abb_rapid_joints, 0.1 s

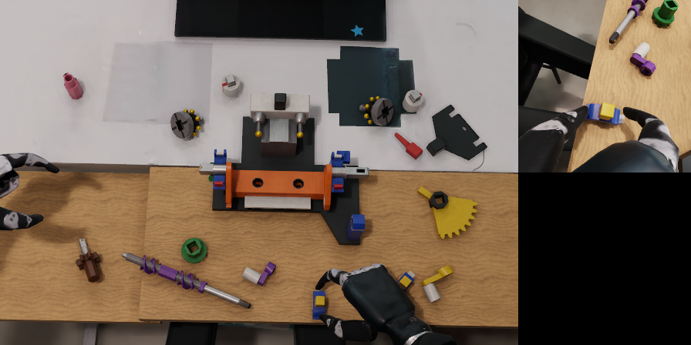R joints -9 -30 29 -23 -35 12 27, 321 -85 32, -5 70 -71, 96 23 16, 35, tips 10 89 164, 11 146 178, -5 101 117, -19 108 113, -38 117 111. L joints -33 84 -49 -5 -43 -11 -11, 400 315 183, -6 -82 -57, 98 -17 13, 59, tips 9 93 160, 11 171 162, 26 113 111, 34 109 111, 57 108 108. Camera 119 -9 1117, 35 3 -94, 10 -100 0
T_ROB_R: MoveAbsJ [-8.6,-30.4,28.6,-23.4,-34.8,11.6,26.9], vmax, fine, tool0;
T_ROB_R: g_MoveTo 35.4;
T_ROB_R: Set_thumb [10.5,88.9,163.5];
T_ROB_R: Set_index [10.8,146.1,178.0];
T_ROB_R: Set_middle [-4.9,100.5,117.3];
T_ROB_R: Set_ring [-19.4,108.3,113.1];
T_ROB_R: Set_little [-38.3,117.1,110.5];
T_ROB_L: MoveAbsJ [-32.6,83.6,-49.1,-4.6,-43.0,-11.2,-10.6], vmax, fine, tool0;
T_ROB_L: g_MoveTo 58.6;
T_ROB_L: Set_thumb [9.1,93.2,159.6];
T_ROB_L: Set_index [10.6,171.0,161.8];
T_ROB_L: Set_middle [25.8,112.5,111.1];
T_ROB_L: Set_ring [34.2,109.0,110.9];
T_ROB_L: Set_little [57.4,107.9,107.6];

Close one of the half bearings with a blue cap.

T_ROB_R: MoveAbsJ [-8.8,-29.6,28.9,-22.7,-35.6,11.4,26.5], vmax, fine, tool0;
T_ROB_R: g_MoveTo 0.0;
T_ROB_R: Set_thumb [10.2,94.9,160.9];
T_ROB_R: Set_index [9.9,134.2,175.2];
T_ROB_L: g_MoveTo 64.0;
T_ROB_L: Set_thumb [9.2,93.5,159.5];
T_ROB_L: Set_index [10.6,170.3,161.9];
